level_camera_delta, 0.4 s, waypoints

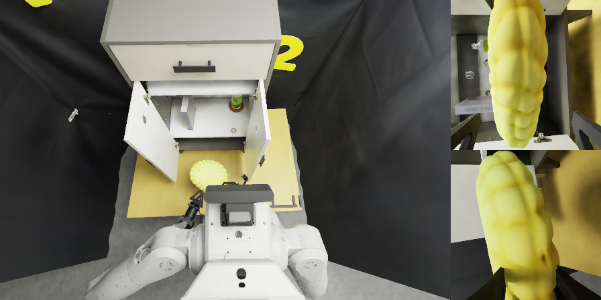R -11 1291 241, -82 33 48, 29 95 -16, 39. L -150 1300 191, 42 10 90, -5 100 -9, 86. Camera 1607, -1 94 33, 100 1 0

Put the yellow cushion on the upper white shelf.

R500500500500500500479 L521501545500500500501
